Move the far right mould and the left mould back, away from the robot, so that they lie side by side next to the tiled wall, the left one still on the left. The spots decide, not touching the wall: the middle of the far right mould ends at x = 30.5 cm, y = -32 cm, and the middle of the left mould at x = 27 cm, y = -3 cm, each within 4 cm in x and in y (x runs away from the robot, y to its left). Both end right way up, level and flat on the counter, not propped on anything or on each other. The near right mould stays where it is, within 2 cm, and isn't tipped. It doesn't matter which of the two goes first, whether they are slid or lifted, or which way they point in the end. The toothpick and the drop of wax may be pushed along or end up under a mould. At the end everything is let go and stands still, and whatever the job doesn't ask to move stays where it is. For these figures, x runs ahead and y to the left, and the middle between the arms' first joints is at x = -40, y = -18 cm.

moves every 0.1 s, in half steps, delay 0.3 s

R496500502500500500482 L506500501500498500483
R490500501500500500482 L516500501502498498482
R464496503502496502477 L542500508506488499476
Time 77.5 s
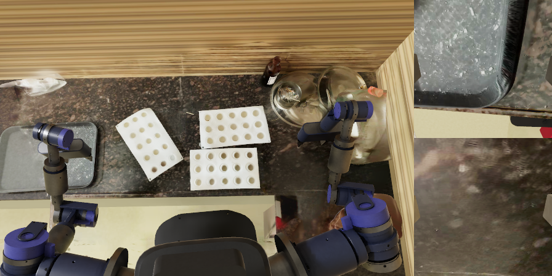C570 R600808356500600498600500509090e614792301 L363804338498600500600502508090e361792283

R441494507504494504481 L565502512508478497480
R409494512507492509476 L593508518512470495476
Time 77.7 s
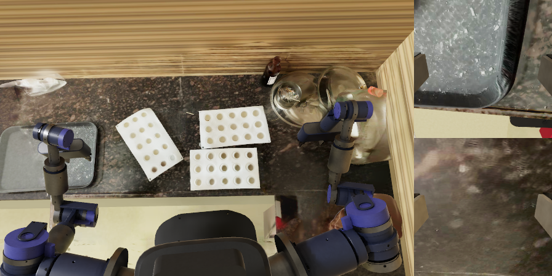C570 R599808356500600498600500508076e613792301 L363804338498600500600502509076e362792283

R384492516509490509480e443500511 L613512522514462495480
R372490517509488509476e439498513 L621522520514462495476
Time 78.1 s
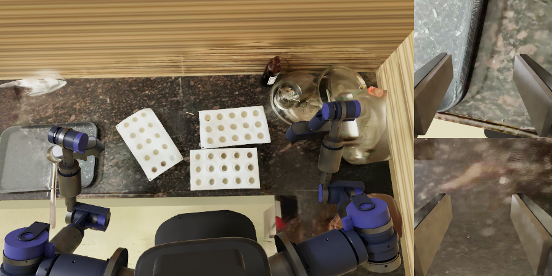C570 R580807359495600504599504514038e603793302 L381806342499600510594498534038e377795281

R366494519509488509480 L579526511510476497479
R366496519509488509500 L548516506504488496500e512504483
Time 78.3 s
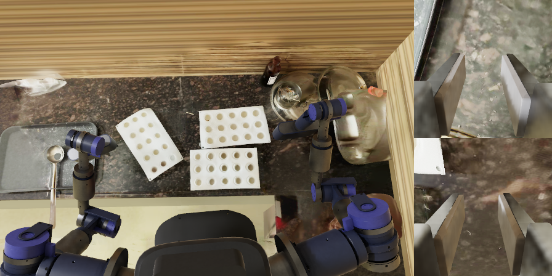C570 R566805361491599508598508518020e595793303 L393809345498599516588494547021e387796277

R366498519511488511500 L526506500502496498500e488502499
R368500517511488511500 L510502501
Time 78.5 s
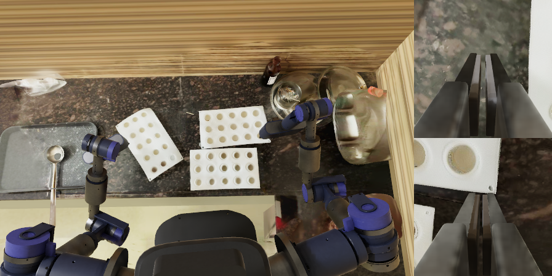C570 R552805364487598511597510523000e587792303 L401812347497598520582491556000e392797273

R368502517509488509500 L506500499
R366504519509488509500 L504500498
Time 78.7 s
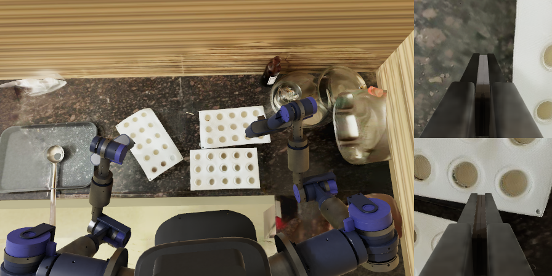C570 R537805366482597515595513528000e580791302 L404813347497598520581490558000e392797272

R366504517511488509500 L504500500e483498507
R368508517511488509500 L506498499e479498508
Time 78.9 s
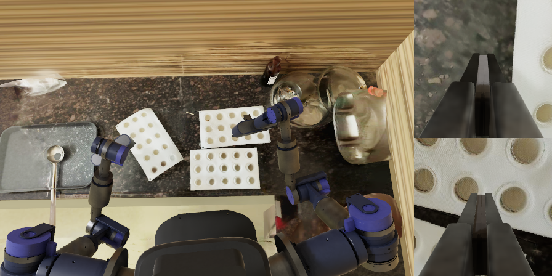C570 R526805368479596517594515531000e574791302 L404813347497598521581490557000e392798272

R368510517509488511500 L504498500
R368512517509488511500e465480509
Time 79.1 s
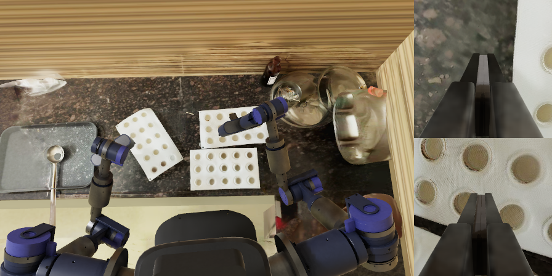C570 R508806370474594521591517537000e567789300 L404813347497598521581490558000e391798272

R368514519511488509500e469478515
R370514519511488509500
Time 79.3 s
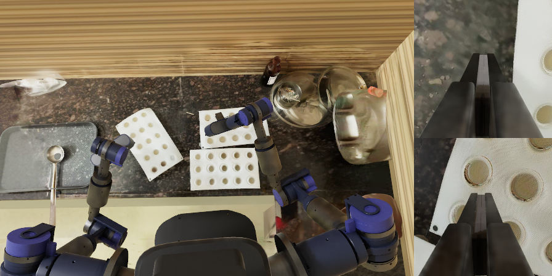C570 R494807373469592523589520541000e562787300 L404813347497598521581490558000e390798272

R370516517509488509500
R386514514509488507500 Le481498506
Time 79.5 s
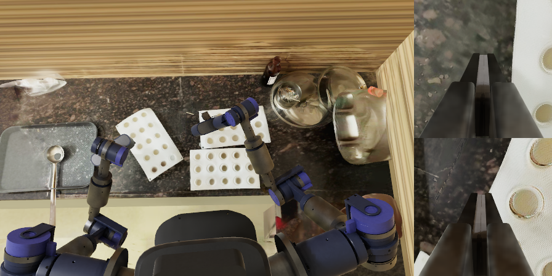C570 R479809375464590526586521546000e557785301 L404813347497598521581490558000e390798272

R402512514509490507500e480474524 Le479498506
R435508508506494504500e494480528
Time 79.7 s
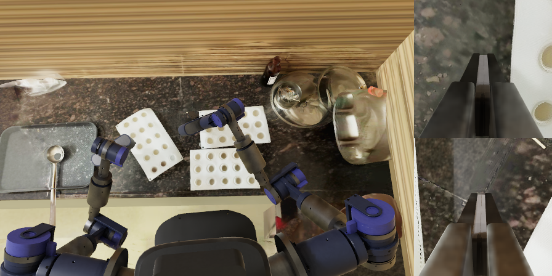C570 R465810377460587528584523550000e553782302 L405813347497598521581490557000e389797273

R463504505
R484502503
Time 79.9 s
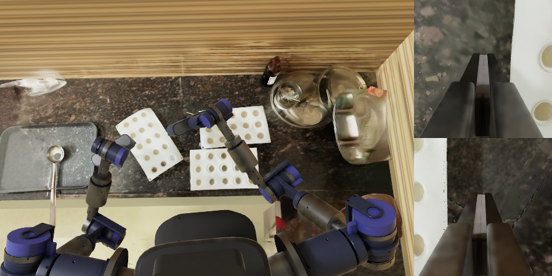C570 R456811378457586529581523553000e550780303 L404813347497598521581490558000e388797273

Re515498517
Re515500515
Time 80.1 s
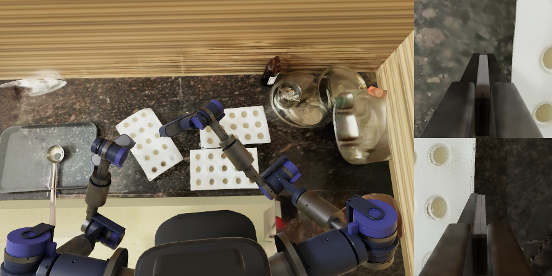C570 R450812379455585529580523555000e549778305 L404813347497598521581490558000e387797273

hold
hold
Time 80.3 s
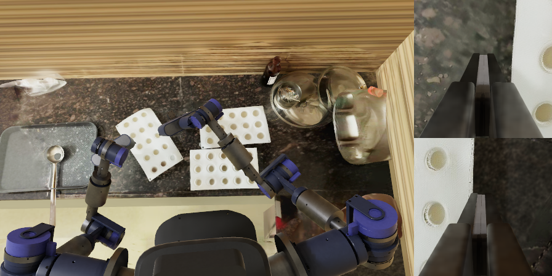C570 R448812377455584529580524556000e549777306 L405813347497598521581490557000e387797273

hold
hold
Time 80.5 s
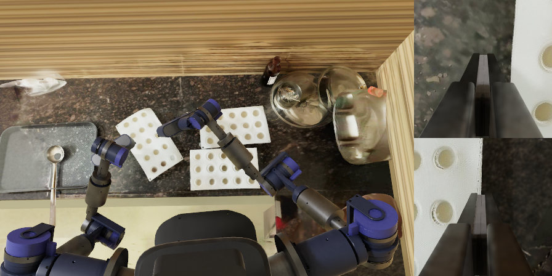C570 R448812378455584529580523556000e550777307 L405813347497598521581490557000e387797273

hold
R504500504 L504500504
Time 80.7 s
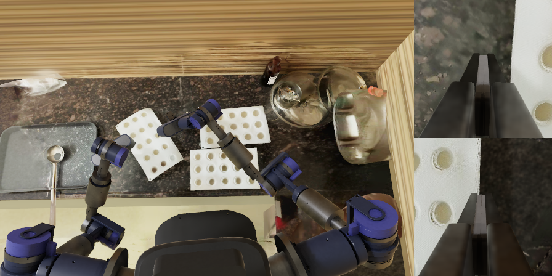C570 R448812378455584529580523556000e550777307 L405813347497598521581490557000e387797273

R507500509 L509500509
R509512511 L511514511
R509526511e521502518 L511526513500502500500
R505544506498500500500e523506514 L505544506
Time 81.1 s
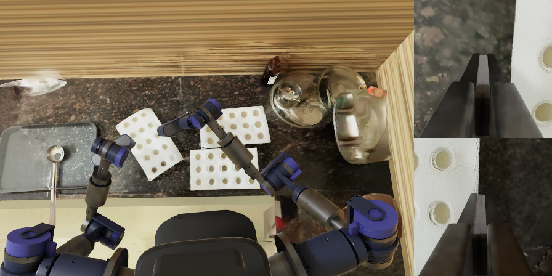C570 R449812379455584529580523556000e550777308 L405813347497598520581490558000e387797273

R506558503 L500560500
R502546500 L500552498e474508474
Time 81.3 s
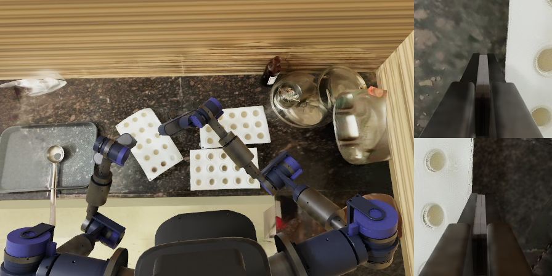C570 R449814380455584529580524556000e552777309 L406815349497598521581490557000e387798273

R500534498 L500536500e477504484
R493516493 L506518504
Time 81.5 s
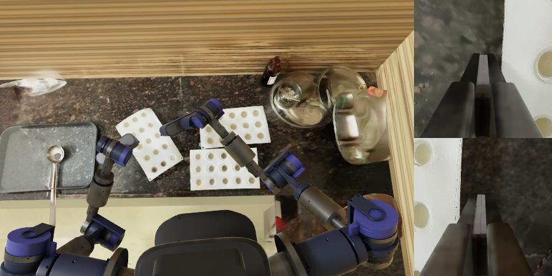C570 R450820381455584529580524555000e553778309 L407822349498598521582489557000e385798270

R485504489e499494510 L515504509
R481500486e497492512 L519500514
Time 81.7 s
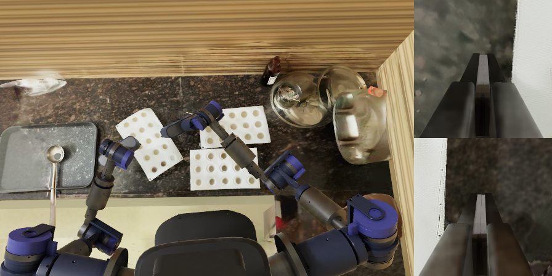C570 R450824381455585529580524555000e554779308 L407825350498598521582490557000e384799268

R481498488 L521500514
R487500493 L513500509
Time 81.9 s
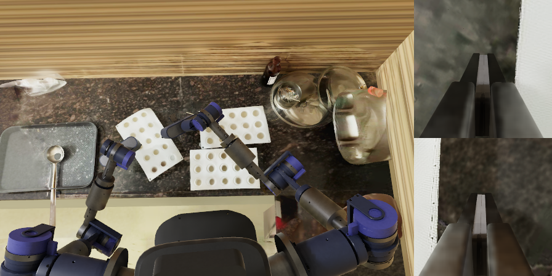C570 R449826379456585528580524555000e554779309 L408827350497598520582491557000e384799268

R494500497 L506498504e489496511
R498490502500502500500 L505490512500502498500e486494521
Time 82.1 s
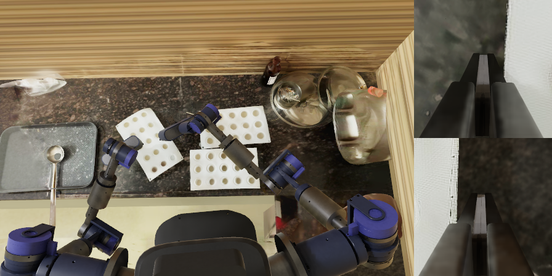C570 R448825379456585529580523555000e554778309 L409827351497598520582491557000e385799269

R499482506500504500500e504490518 L504482520500506498500
R499484506e506490521 L502484518
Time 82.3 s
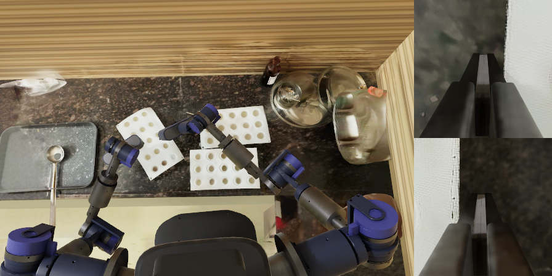C570 R448826379456585529581523554000e553778309 L409827351496598520582492557000e385798270

R500488504500502500500 L503488514
R498494500 L503494508
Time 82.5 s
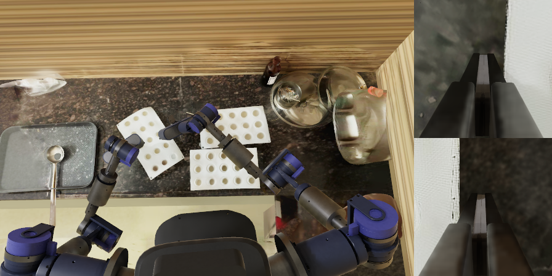C570 R448825380458585530582522552000e554777311 L410826353497598519583492555000e383798272

R496498498 L504498504
R496498496 L504498502
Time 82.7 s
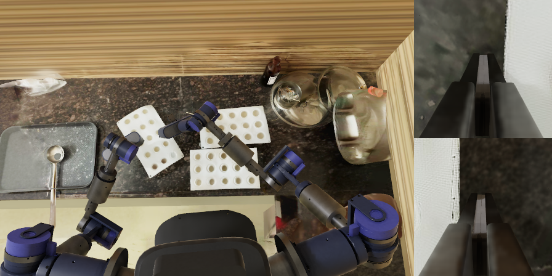C570 R448823381458585530583522552000e554777312 L410825354497598519583492555000e383797274

R496498496 L504498502
R496498498 L504500502
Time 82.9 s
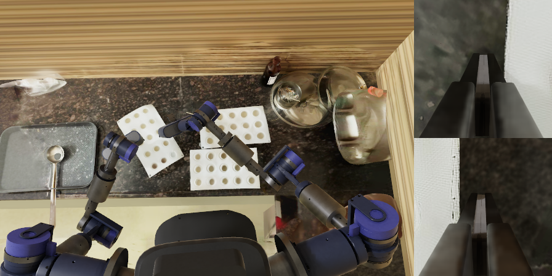C570 R449823381458586531583522551000e554777312 L410825354497598519583492555000e383797275

R496498498
R496500496 L504498502
R496498498 L502498502
R498498500 L503498508502504500500
R500498502500502500500 L503498512
R504498518500510500500 L501500538500510498500
R509500533500518502500 L502500564500520498500
R514498551500526502500 L502496597502528498500
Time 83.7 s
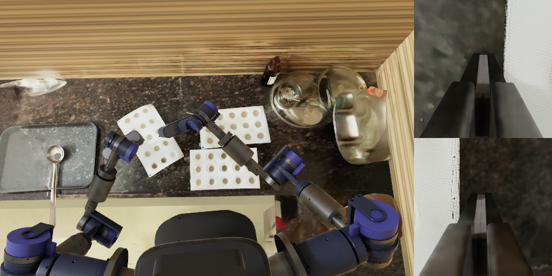C570 R449823382459586531584522550000e554776312 L410824355497598519584492554000e383796276

R519498564500532500500 L502496619502534498500
R518496570500536500500 L505494631502536500500
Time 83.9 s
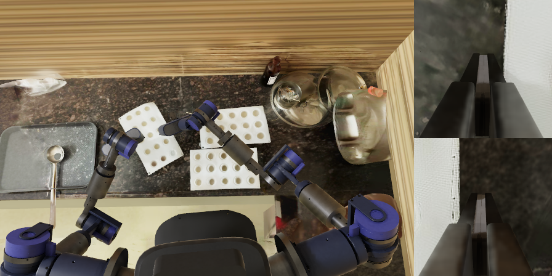C570 R450823385461585534587523544000e553775313 L409825362499598519588492547000e381794281

R518496572500538500500 L507494633500538500500
R513494563502532500500 L508492621500534498500
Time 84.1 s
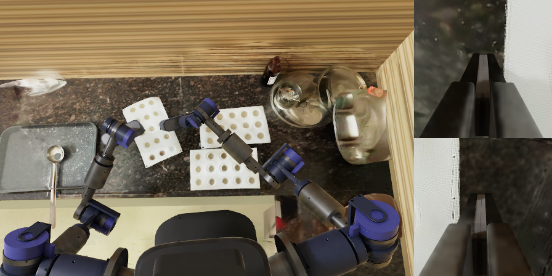C570 R453824392466586538592522532000e551773314 L409825374502598519593491535000e379790290

R507492555502528502500 L509494607502530498500
R503500538500520502500 L508498575502520498500
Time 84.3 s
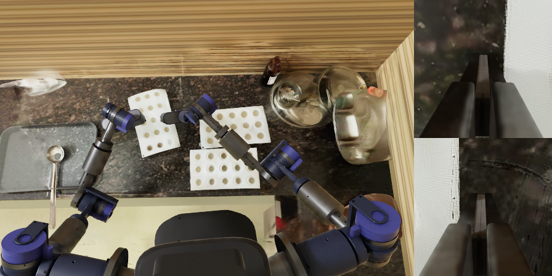C570 R456824400472586543596522518000e549769316 L410825389504598518597492521000e378783300

R500506524500512500500 L506502545502512500500
R499508512 L506510521500506500500
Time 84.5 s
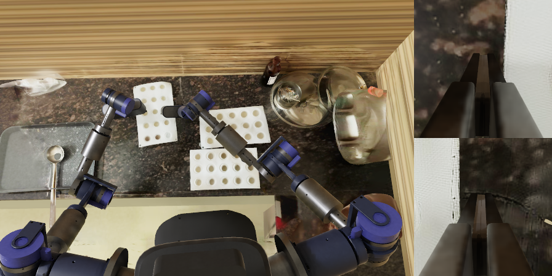C570 R457824406477586546597522507000e546765318 L410826400507598518599491509000e378777308

R496510502 L505512506
R500506500 L500508502
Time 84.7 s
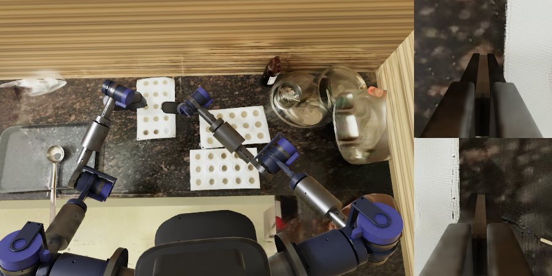C570 R457825409480586547598522502000e544763319 L410826405508598518600491505000e379773312

R506500501 L496502502
R514500501 L486500499
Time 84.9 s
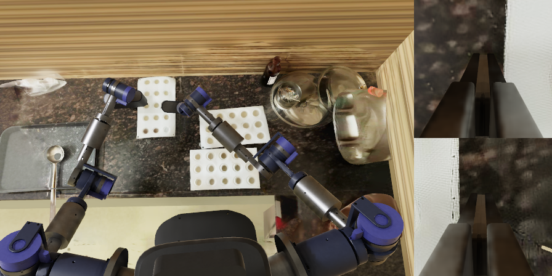C570 R458826409480586547598522502000e544762319 L410827406508598517600491505000e379772312

R524502500 L476500498
R518500502 L484500501
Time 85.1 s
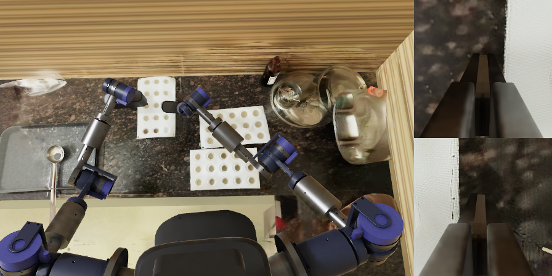C570 R457825409479585548597523502000e544763319 L410827406508598517599491504000e379772312

R508502501 L494500499
hold
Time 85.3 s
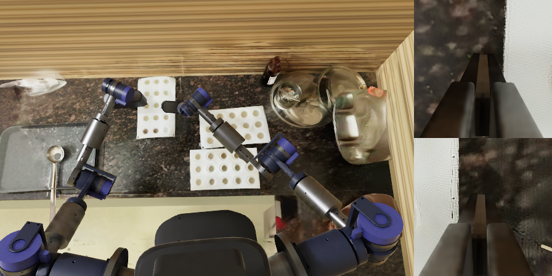C570 R458825409478585548597524503000e545764319 L409826407509598518599490504000e378772312

hold
hold
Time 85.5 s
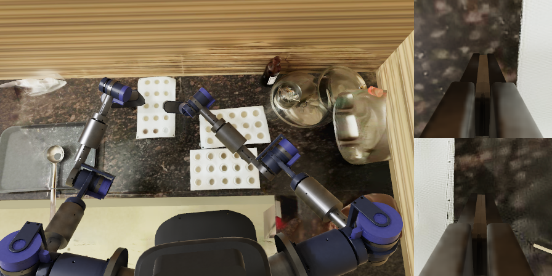C570 R459825409478585548597524503000e546765319 L408826407509598518599490504000e377772312

hold
R505488492 L498488498
R507474487 L496474496
R515450471 L497446490
R522428460 L497424486
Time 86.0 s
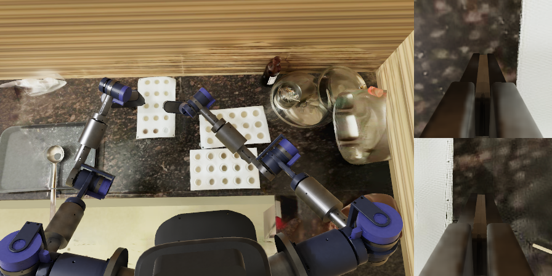C570 R459823408478585548597524503000e547766319 L408825406509598518599490503000e377772312

R539442465500498498500 L515436483504500500500
R554462475499498494500 L532456481506500499500
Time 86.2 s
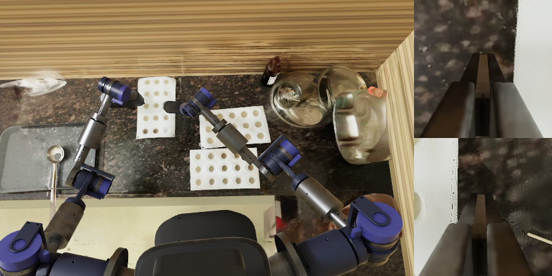C570 R460818405478585548597524503000e548768318 L408821404509598517600491503000e377772313

R582476479497498490500 L563474473510500499500
R604482483497496488500 L587484467512500499500
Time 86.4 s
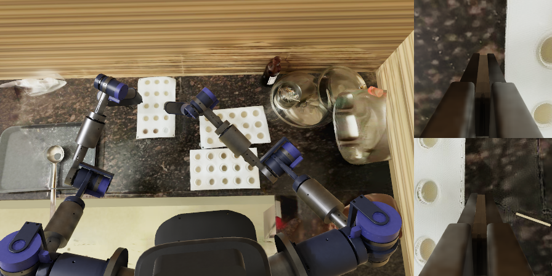C570 R463812402478585548597523504000e550769318 L408815404509598518599490503000e377771313

R624488483495498486500 L602488461514500499500
R632486479495498486500 L610488459516500499500
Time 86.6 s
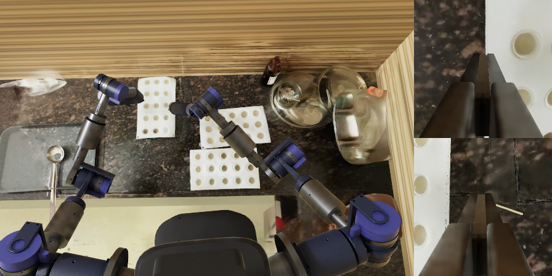C570 R472808399480586547598520505000e556773318 L414809401509597523599490504000e379773311

R634490479497496486500 L614492458516500499500
R634494479495496486500 L612496457516500499500
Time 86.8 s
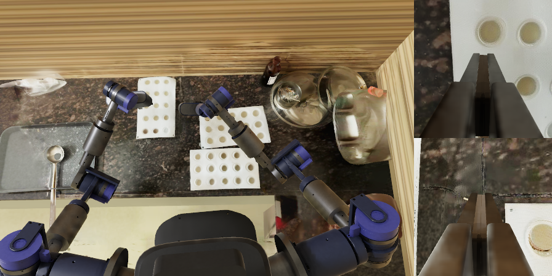C570 R486806397485588545599514506000e563776319 L426807397510595528599489503000e384776308

R634500479495496486500e573526492 L612504457516500499500
R634504481495496486500e575524488 L612508457516500499500
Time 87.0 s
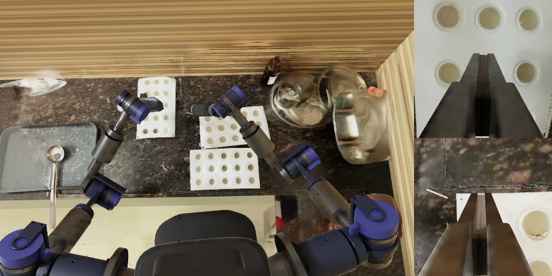C570 R496805395488589544599510507000e569778319 L435807394510594532599489503000e389778305

R634510477495496484500 L610512455516500497500
R636512480497496484500 L608516457516500497500e526508476
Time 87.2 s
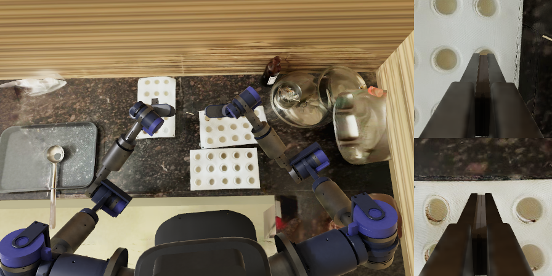C570 R514805392493590542599503510000e580782319 L450807388510591540599488503000e396781300

R632516479495496486500 L593516464512500499500e515500493
R630518479495496486500 L577514470510502501500
